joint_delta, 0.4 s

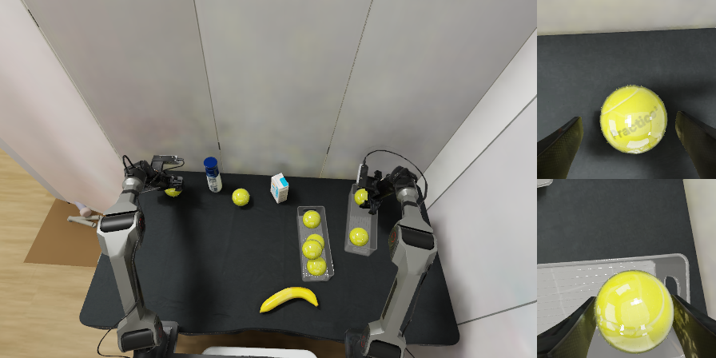R joints -13 131 -108 19 61 -99, 503 -357 71, 23 25 -94, 96 -21 18, 64. L joints 13 133 -103 -18 47 26, 526 377 51, 34 -14 -93, -7 -99 13, 92. Camera -91 0 1060, 55 0 -83, 4 -100 2

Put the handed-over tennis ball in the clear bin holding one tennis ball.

R499513523512468482485 L498518499487490508501
